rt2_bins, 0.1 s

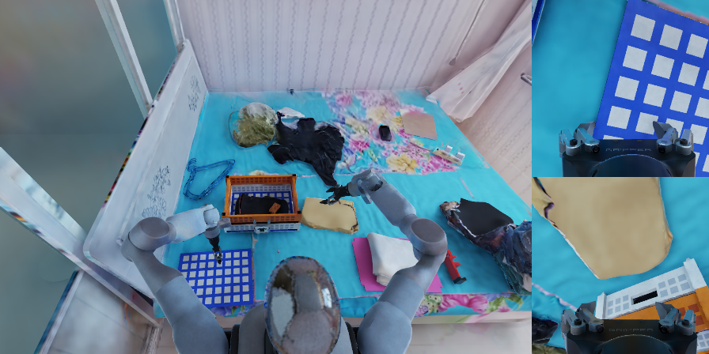R 701 -249 168, 35 54 -76, -84 55 0, 82. L 459 296 13, -16 -3 -99, -94 -31 16, 80. Camera -120 66 1236, 67 -1 -74, -2 -100 0

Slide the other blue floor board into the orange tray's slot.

0 128 128 128 128 128 128 49 127 128 128 128 128 128 57
